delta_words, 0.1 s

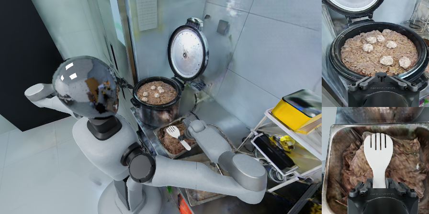R 143 920 548, -19 92 34, 88 0 48, 32. L -211 703 867, 78 62 11, 14 0 -99, 0. Camera 1019, 0 73 69, 100 0 0

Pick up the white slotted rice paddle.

R left 2 down 6 near 1 tipright 1 close 32
